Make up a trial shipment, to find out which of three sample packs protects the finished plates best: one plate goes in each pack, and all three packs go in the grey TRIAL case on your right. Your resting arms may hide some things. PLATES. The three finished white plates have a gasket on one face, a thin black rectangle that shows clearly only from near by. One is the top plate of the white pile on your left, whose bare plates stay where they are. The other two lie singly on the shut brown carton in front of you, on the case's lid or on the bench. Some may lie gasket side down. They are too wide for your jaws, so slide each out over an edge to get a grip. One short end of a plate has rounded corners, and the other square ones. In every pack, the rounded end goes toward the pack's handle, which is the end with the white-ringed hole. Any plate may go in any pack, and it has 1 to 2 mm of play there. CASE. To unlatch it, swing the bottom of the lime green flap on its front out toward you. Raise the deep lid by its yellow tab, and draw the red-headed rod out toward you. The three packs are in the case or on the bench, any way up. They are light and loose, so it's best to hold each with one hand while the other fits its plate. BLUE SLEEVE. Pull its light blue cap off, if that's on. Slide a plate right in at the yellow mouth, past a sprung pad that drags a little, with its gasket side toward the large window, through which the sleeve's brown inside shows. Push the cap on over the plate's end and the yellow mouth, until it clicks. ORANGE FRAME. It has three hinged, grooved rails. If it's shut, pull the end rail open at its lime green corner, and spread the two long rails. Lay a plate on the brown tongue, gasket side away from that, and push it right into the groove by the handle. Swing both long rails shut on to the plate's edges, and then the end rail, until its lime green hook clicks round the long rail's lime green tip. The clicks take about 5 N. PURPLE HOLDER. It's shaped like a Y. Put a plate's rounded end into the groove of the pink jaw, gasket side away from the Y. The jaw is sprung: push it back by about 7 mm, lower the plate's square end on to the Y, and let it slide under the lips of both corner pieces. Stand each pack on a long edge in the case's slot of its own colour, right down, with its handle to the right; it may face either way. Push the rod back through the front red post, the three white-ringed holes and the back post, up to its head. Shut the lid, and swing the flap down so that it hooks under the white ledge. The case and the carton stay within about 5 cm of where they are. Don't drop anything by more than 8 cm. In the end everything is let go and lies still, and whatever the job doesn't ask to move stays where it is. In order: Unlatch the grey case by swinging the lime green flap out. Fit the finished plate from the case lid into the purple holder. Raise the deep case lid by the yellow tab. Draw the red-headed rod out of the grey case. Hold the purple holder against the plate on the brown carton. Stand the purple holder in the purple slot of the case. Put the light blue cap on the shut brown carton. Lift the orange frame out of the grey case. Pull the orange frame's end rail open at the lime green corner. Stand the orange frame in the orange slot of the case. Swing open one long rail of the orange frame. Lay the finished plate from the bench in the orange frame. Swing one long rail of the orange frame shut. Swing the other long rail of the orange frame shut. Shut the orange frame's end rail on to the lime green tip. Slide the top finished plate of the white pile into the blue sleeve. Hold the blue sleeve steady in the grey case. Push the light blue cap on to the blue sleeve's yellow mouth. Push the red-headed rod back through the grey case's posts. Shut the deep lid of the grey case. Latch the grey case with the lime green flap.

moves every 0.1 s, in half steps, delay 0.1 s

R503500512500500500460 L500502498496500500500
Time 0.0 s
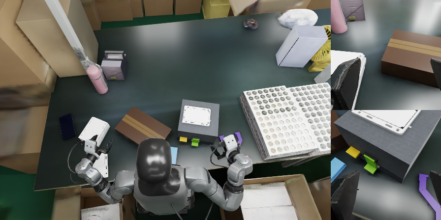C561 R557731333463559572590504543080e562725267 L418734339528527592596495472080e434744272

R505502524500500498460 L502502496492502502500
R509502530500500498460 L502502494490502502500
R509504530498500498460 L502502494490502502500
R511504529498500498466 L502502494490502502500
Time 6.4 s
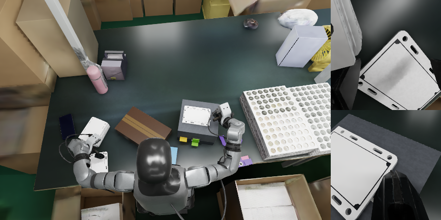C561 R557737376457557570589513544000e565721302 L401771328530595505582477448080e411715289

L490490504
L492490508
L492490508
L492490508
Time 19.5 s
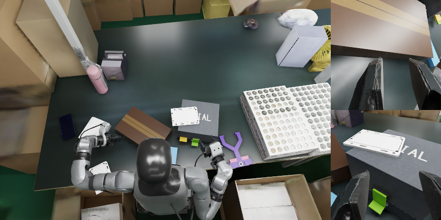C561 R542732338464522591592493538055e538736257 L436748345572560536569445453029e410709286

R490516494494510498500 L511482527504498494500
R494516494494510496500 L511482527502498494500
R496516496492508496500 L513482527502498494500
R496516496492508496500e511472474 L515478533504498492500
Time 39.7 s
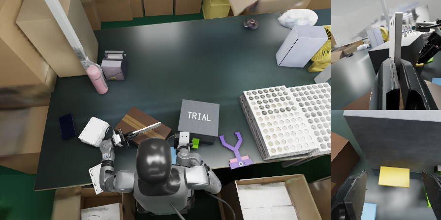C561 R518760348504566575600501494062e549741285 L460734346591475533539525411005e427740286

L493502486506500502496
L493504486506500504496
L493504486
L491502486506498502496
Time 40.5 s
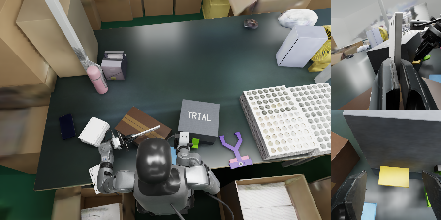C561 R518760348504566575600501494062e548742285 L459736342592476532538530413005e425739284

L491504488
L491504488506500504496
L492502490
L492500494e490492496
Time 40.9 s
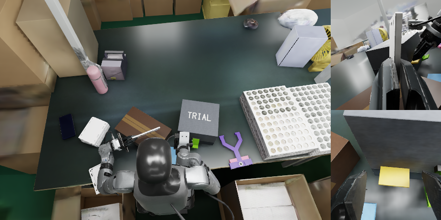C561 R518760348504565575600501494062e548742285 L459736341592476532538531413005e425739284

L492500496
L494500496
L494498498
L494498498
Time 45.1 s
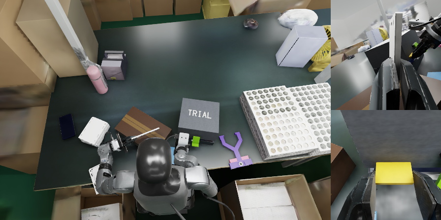C561 R519759349513558580599500484040e545743282 L458736340592476532538533414005e424738283

R503418522540500496490e500500504
R503414528548500494490e504498502
R504414534544500496490
R506416538540500498490
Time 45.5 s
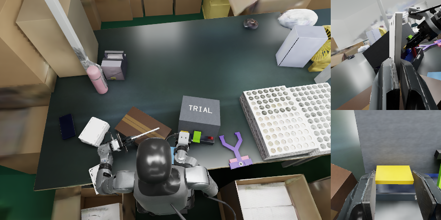C561 R519748352514541590599499485040e545743283 L458736340592476532538533414005e424738283

R506418544536500498490
R508422546532500497490
R508428548524500497490
R508436548512500499490
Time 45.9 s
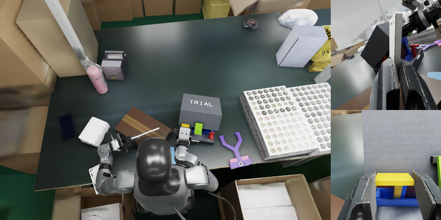C561 R520735359515523596599500484040e546742290 L458736340592476532538533414005e424738283

R508444550498500502490
R510450552488500503490
R511454557488500503490
R511458557490498504490
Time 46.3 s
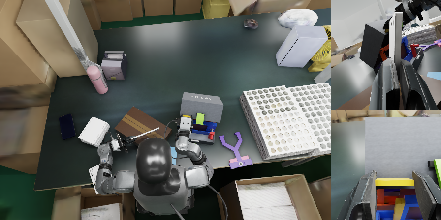C561 R522725368516523596599500483040e542741303 L458736340592476532538533414005e424738283

R508468548494498502490
R508478538e482482539
R508482534e481488527
R506482534
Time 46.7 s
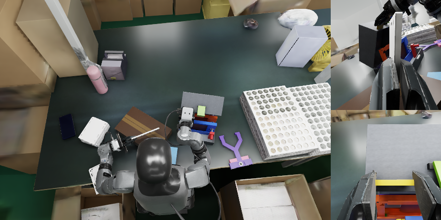C561 R523720376515527595599500484040e540737313 L458736340592476532538533414005e424738283

R505486526
R505488526
R505488530
R506486534
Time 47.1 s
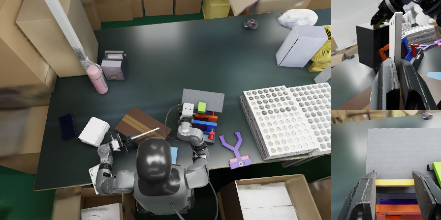C561 R523718380515527595599500484040e538735316 L458736340592476532538533414005e424738283

R504486536
R505490528e489488516
R505492528e489490516
R505492530
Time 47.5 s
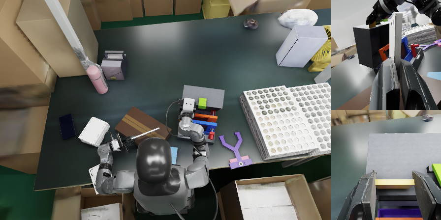C561 R524716385515527595599501484040e538732319 L458736340592476532538533414005e424738283

R506490534
R506492536
R505494526
R505496528
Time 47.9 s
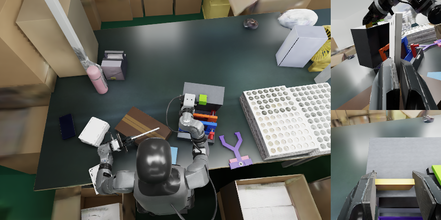C561 R525715390515527595599501484040e538730322 L458736340592476532538533414005e424738283

R505496530
R504494536
R506496536
R505498526
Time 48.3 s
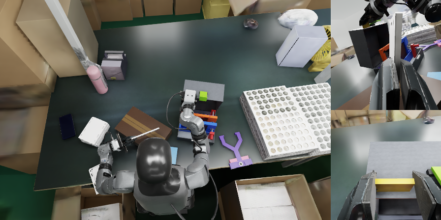C561 R526714395515527595599501484040e538727323 L458736340592476532538533414005e424738283

R505498526
R505498530
R504498536
R506500536
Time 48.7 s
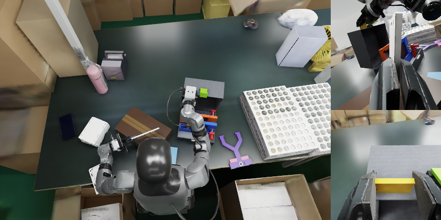C561 R527713400515527595599501484040e539725325 L458736340592476532538533414005e424738283

R505500526
R503502524
R505502526
R505502528
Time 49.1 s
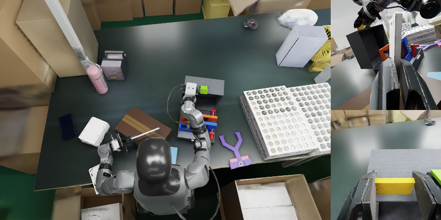C561 R527713404515527595599501484040e539722327 L458736340592476532538533414005e424738283

R505504526
R503504522
R503504518
R503504516
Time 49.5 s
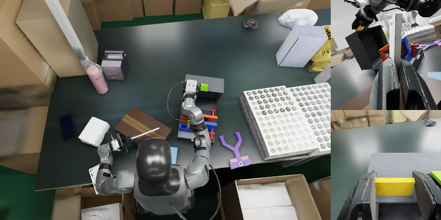C561 R528714408515527595599501484040e538720328 L458736340592476532538533414005e424738283

R501504516
R501504516496500500490
R503506514
R501504512494500500490
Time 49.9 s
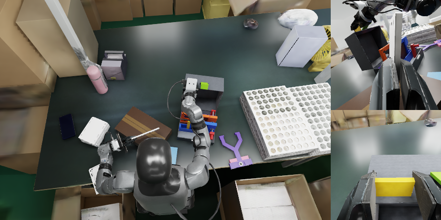C561 R529714411515527595599501484040e538719329 L458736340592476532538533414005e424738283

R502504510
R502504510
R502504510496498500490
R502506510494498500490
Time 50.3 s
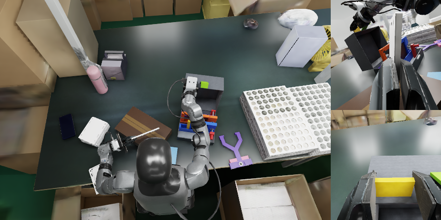C561 R529715413515528595599501484040e537717330 L458736340592476532538533414005e424738283

R502506510494498500490
R502506510494498500490
R502506508494498500490
R502506508494498500490
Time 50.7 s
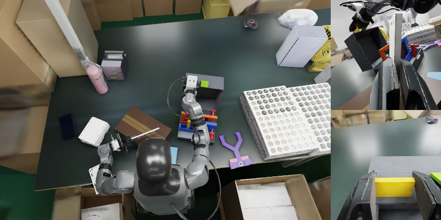C561 R529715414515530594599501484040e537716331 L458736340592476532538533414005e424738283

R502506510492500500490
R502506510492500500490
R500506506
R500504502
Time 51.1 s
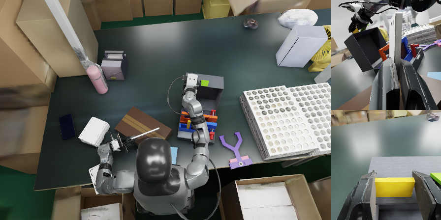C561 R529715416515532593599501484040e536714332 L458736340592476532538533414005e424738283

hold
hold
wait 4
R500502500498498500517
R500498500500498500517
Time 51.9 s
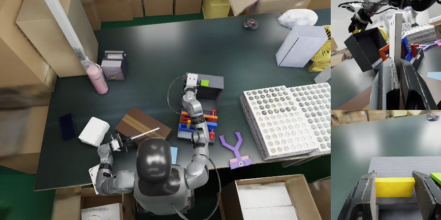C561 R529716416515533593599500484042e536713332 L458736340592476532538533414005e424738283

R498490502502500500512
R498480502
R498476492
R499468480506500500500
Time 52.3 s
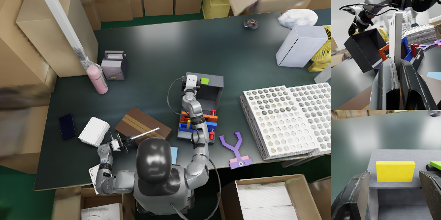C561 R529719415515536592599499485056e536714332 L458736340592476532538533414005e424738283

R495466474506500502500
R495466472506500502500
R497464470506500502500
R493466470506498502500
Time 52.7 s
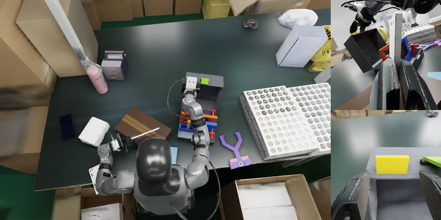C561 R529717411516535592599499484056e537717330 L458736340592476532538533414005e424738283

R501476472508498502489
R511486474508500504489
R515490475508500504493
R519486477510500504500
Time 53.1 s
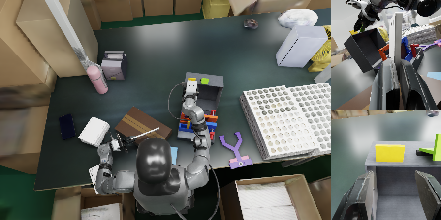C561 R529717406514535593599499485045e539720328 L458736340592476532538533414005e424738283

R517484483510498502500
R517484481510498502500
R517486479510498502500
R519488477510500502500
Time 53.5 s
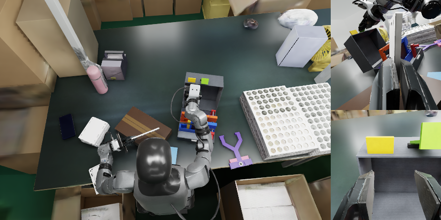C561 R532719402513533593599501485045e542724325 L458736340592476532538533414005e424738283

R521488477510500502500
R521488477510500502500
R521490477508498502500
R519488477510498502500
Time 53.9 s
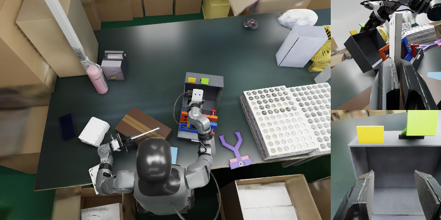C561 R535721397513532594599501486045e545728320 L458736340592476532538533414005e424738283

R519488477510498502500
R519488477510500502500
R521484477510500502500
R521486475510500502500
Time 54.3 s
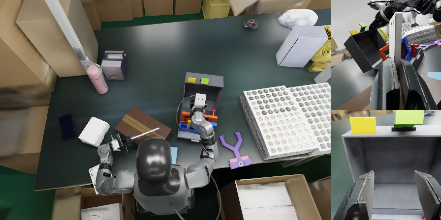C561 R538723393512530595599502487045e548730315 L458736340592476532538533414005e424738283

R523486475510500502500
R521488475510500502500
R519486483510500500500
R519486483508500500500
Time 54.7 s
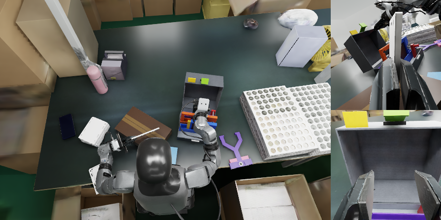C561 R541724388511529595599503487045e551733310 L458736340592476532538533414005e424738283

R521484479508500498500
R525486475508500498500
R523488475508498500500
R523486475508500500500e507508470
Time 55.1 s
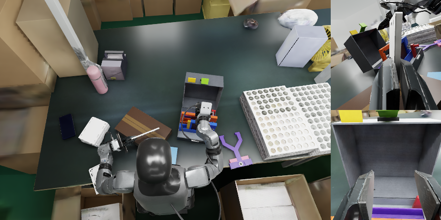C561 R544725384511528596599503488045e553734305 L458736340592476532538533414005e424738283

R523486475508500500500e505508470
R519486481508502498500
R523490481506502496500
R523488479506502496500
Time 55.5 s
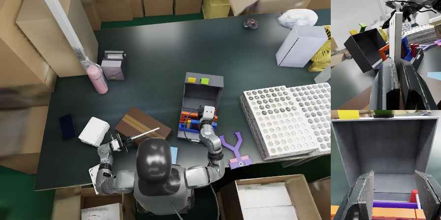C561 R546726380509527596599504490045e555735299 L458736340592476532538533414005e424738283

R527490475506502496500
R527486475506502496500
R525486475506500496500
R525486475506500496500
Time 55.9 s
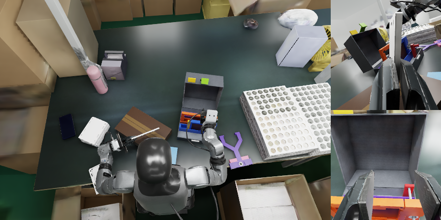C561 R550727375510526596599502489045e556736294 L458736340592476532538533414005e424738283

R521486479506500496500
R521486479504502496500
R521486477502502494500
R521490473498502494500
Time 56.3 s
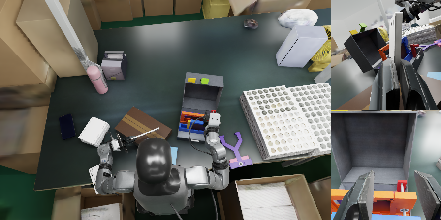C561 R553727371511526596599500489045e558735289 L458736340592476532538533414005e424738283

R521494471498502494500
R521494471498502494500
R521494471498502494500
R521494473498502494500
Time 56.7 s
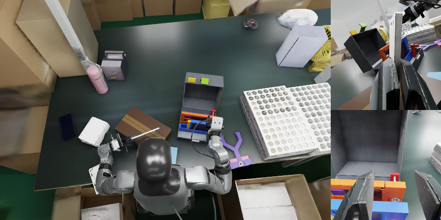C561 R556728366512528595599498488045e559734284 L458736340592476532538533414005e424738283

R517492483
R513498483494502496500e515482483
R511506480490502498500e517480483
R511514476486504497500
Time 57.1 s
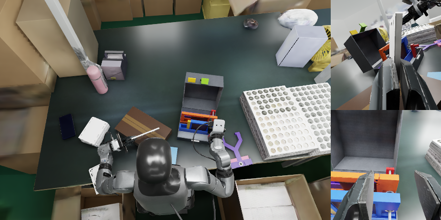C561 R558729362513532594599495488045e560732280 L458736340592476532538533414005e424738283

R511516476488504499500
R511516476486504497500
R511510480490504498500
R507512484490504498500
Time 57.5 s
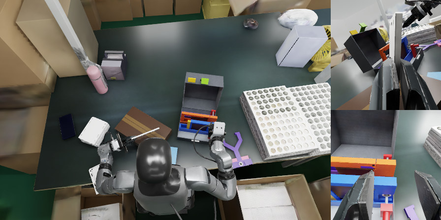C561 R559733358514540591599494487045e562731277 L458736340592476532538533414005e424738283

R507518486490504500500
R505526484486504501500
R503530484486502503500e507488488
R505532484484502503500e507488488
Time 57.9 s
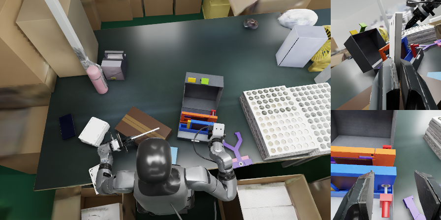C561 R559737355515546587599494486045e562730276 L458736340592476532538533414005e424738283

R505524488488504501500
R504522490490504504500
R503526488490502504500
R503528488490502504500
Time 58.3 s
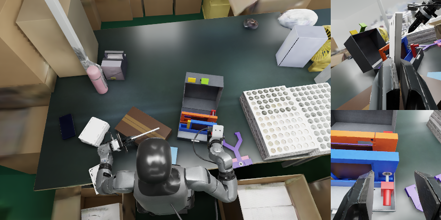C561 R558742353515553583599495486045e562729275 L458736340592476532538533414005e424738283

R502526490490502504500
R504524490490504504500
R506522490490504504500
R504520492492504502500
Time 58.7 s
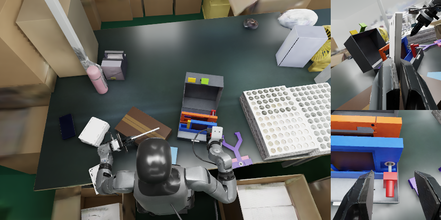C561 R557747351513559580599497486045e561730275 L458736340592476532538533414005e424738283

R504518492494502502500
R504514494494502502500
R506508496
R508508496
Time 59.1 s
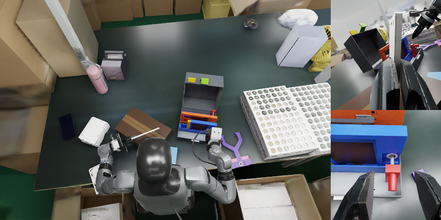C561 R557750350512563577599499486045e561730274 L458736340592476532538533414005e424738283

R506506498498502500500e506490494
R506508496e506490494
R508506498498502500500
R508506498498504502500
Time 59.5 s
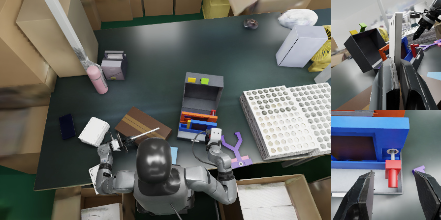C561 R556752349511564576599499486045e561730274 L458736340592476532538533414005e424738283

R508506498
R506506498498502500500
R506506498498502500500
R510506498496502500500
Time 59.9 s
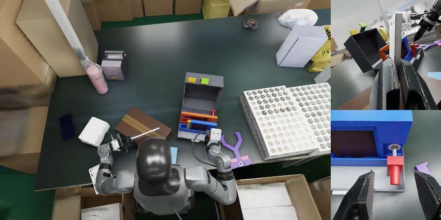C561 R556754349510566574599500486045e561730273 L458736340592476532538533414005e424738283

R508506498
R506506498
R506504498498502500500
R508504498
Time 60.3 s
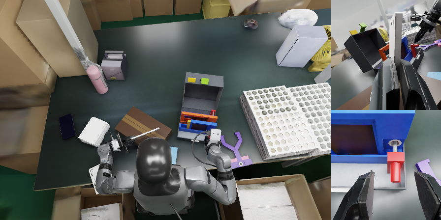C561 R556756348510568573599501486045e561730273 L458736340592476532538533414005e424738283

R508502498
R508498500
R508498500
R508496500
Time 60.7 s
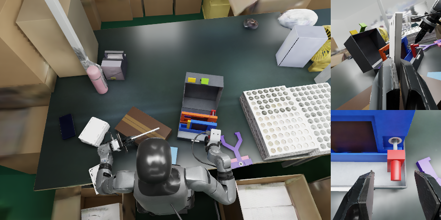C561 R556756348510568572599501486045e561730273 L458736340592476532538533414005e424738283

R508496500
R508496500
R506498500
R504498500
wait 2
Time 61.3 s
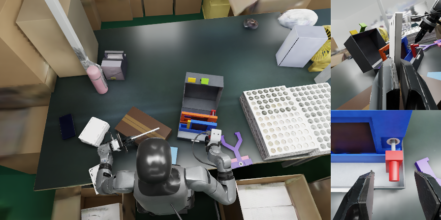C561 R556756348510568572599501485045e561730273 L458736340592476532538533414005e424738283

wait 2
R502508508
R503516518
R503522524
R503522524
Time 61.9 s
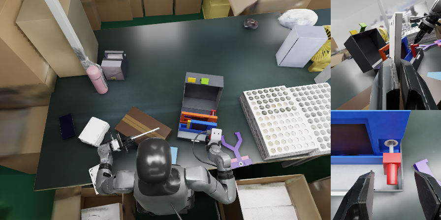C561 R557757350511568572599500484045e561730274 L458736340592476532538533414005e424738283

R501514514
R499512514
R497512516
R497514518
